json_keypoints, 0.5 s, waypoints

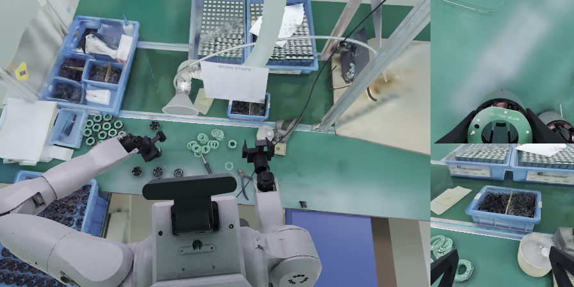R 452 -248 176, 94 0 -33, 1 -100 2, 89. L 478 208 80, 13 -33 -94, -89 -46 4, 46. Camera 39 -44 1306, 35 -2 -94, -9 -100 -1
{"right": {"points": [338.5, -247.5, 216.0, 451.5, -192.8, 175.5, 452.1, -302.2, 177.4]}, "left": {"points": [462.9, 247.1, 192.0, 448.8, 193.0, 80.8, 507.2, 223.2, 78.2]}}

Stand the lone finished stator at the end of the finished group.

{"right": {"points": [338.5, -247.5, 216.0, 451.6, -192.8, 175.6, 452.2, -302.2, 177.5]}, "left": {"points": [593.0, 357.0, 186.0, 583.5, 306.6, 74.4, 632.5, 325.6, 74.0]}}
